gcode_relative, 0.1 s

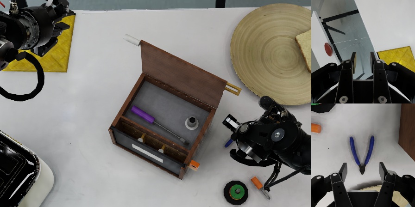R 398 -227 62, 28 -11 -95, 66 75 11, 63. L 603 179 302, 56 -32 -76, -66 39 -65, 29. Camera 101 5 1175, 33 -1 -94, -3 -100 0

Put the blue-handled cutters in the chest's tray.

T1 G91 G1 X1.1 Y-0.5 Z1.2 A-0.2 B-0.2 C0.3 S64.3
T2 G91 G1 X0.0 Y0.0 Z0.0 A0.0 B0.0 C0.0 S28.5
